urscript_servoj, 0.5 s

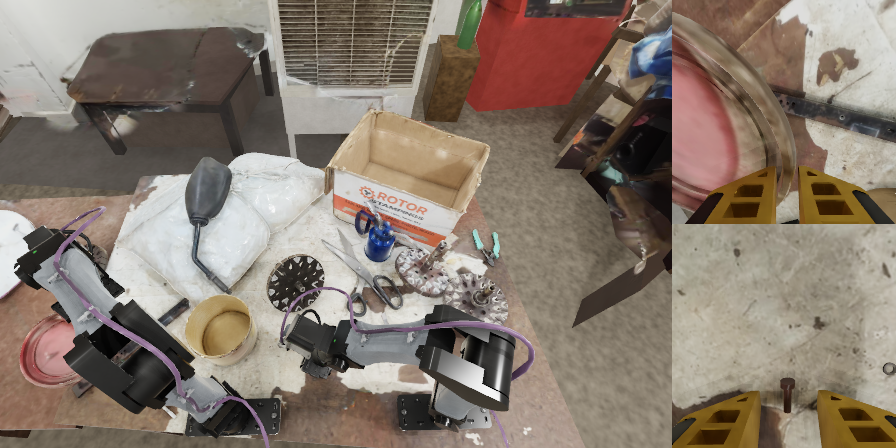R joints 67 94 42 -18 0 0, 124 60 13, 13 30 -94, 92 -39 0, 28. L joints 49 94 83 -71 -15 -6, 176 501 176, -12 27 -96, 81 -52 -25, 8. Camera -83 20 899, 56 -2 -83, -2 -100 1
servoj([1.1648, 1.6474, 0.7297, -0.3185, -0.0021, -0.0080]) # right
rq_move(179) # right
servoj([0.8592, 1.6373, 1.4419, -1.2433, -0.2689, -0.0997]) # left
rq_move(232) # left

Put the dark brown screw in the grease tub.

rq_move(255) # right
rq_move(255) # left
